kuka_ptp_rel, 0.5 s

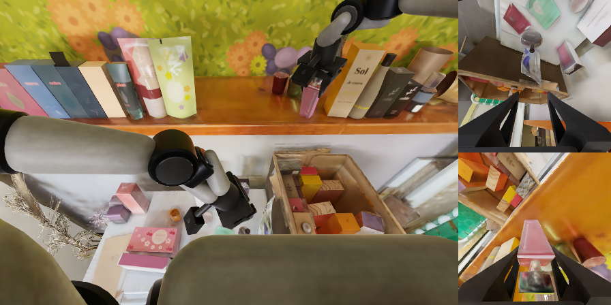R joints -95 45 -76 -79 -3 -19 -81, 548 -188 430, 13 -12 -98, 70 71 1, 48. L joints -82 66 -101 -145 -112 -37 -10, 257 23 274, 17 -45 -88, 92 40 -2, 50. Torso joints 705. Base. Camera 63 60 671, 69 0 -72, 0 -100 0

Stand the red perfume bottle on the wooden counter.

R: PTP_REL {A1 -0.32, A2 -0.17, A3 -0.46, A4 0.32, A5 0.27, A6 -0.14, A7 0.21}
R: GRIP(42.8)
L: PTP_REL {A1 3.60, A2 -8.20, A3 -7.71, A4 8.20, A5 -7.63, A6 9.24, A7 -1.31}
L: GRIP(49.4)
